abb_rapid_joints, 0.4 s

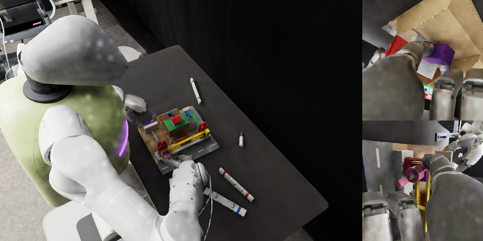R joints 73 -66 -20 109 -46 10 -11, 286 -124 68, -46 72 -51, -72 4 69, 48, tips -46 -64 203, -43 -121 201, -20 -74 103, 1 -77 96, 20 -84 87. L joints -14 -47 61 127 -133 8 -23, 291 80 70, 16 -48 -86, 99 10 12, 19, tips -43 79 197, -42 108 198, -20 74 102, 0 76 96, 18 82 86. Camera 68 -598 1023, 30 52 -80, 86 -50 0
T_ROB_R: MoveAbsJ [73.2,-66.3,-19.9,108.5,-46.4,10.4,-10.8], vmax, fine, tool0;
T_ROB_R: g_MoveTo 47.8;
T_ROB_R: Set_thumb [-46.1,-63.9,202.6];
T_ROB_R: Set_index [-42.7,-121.4,201.4];
T_ROB_R: Set_middle [-19.7,-74.3,102.9];
T_ROB_R: Set_ring [0.9,-77.1,96.3];
T_ROB_R: Set_little [20.2,-84.0,86.6];
T_ROB_L: MoveAbsJ [-14.0,-46.8,61.0,127.5,-132.5,7.7,-22.7], vmax, fine, tool0;
T_ROB_L: g_MoveTo 19.2;
T_ROB_L: Set_thumb [-43.1,79.0,197.0];
T_ROB_L: Set_index [-41.8,107.9,197.8];
T_ROB_L: Set_middle [-19.6,73.8,101.7];
T_ROB_L: Set_ring [0.2,75.8,96.3];
T_ROB_L: Set_little [17.6,81.9,86.2];

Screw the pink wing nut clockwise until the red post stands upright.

T_ROB_R: MoveAbsJ [71.4,-60.4,-15.1,99.0,-30.7,25.4,-20.3], vmax, fine, tool0;
T_ROB_R: g_MoveTo 0.1;
T_ROB_R: Set_index [-42.7,-121.3,201.4];
T_ROB_L: g_MoveTo 0.0;
T_ROB_L: Set_thumb [-43.5,78.1,197.4];
T_ROB_L: Set_index [-41.7,107.6,197.7];
